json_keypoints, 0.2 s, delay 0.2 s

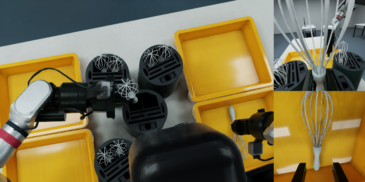R 167 -362 74, 12 9 -99, 11 99 11, 41. L 315 20 323, -18 -98 -8, -98 18 -2, 14. Camera 146 41 1097, 23 -5 -97, -21 -98 0
{"right": {"points": [153.0, -373.0, 192.9, 163.8, -392.0, 70.9, 170.7, -331.3, 77.6]}, "left": {"points": [336.0, 138.2, 332.3, 298.0, 23.5, 322.8, 331.6, 17.4, 323.6]}}

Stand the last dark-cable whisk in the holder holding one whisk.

{"right": {"points": [154.5, -373.1, 177.5, 165.3, -392.0, 55.6, 172.2, -332.0, 62.1]}, "left": {"points": [335.3, 136.0, 306.4, 303.9, 20.1, 296.7, 323.6, 16.5, 297.1]}}
